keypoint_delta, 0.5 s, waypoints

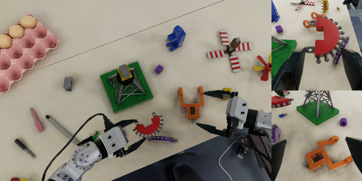R 182 739 163, -91 31 28, 28 -4 96, 82. L 5 746 106, 83 32 46, 46 6 -89, 49. Camera 829, 0 96 28, 100 0 0

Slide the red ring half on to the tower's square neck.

L574483518408468643428480546
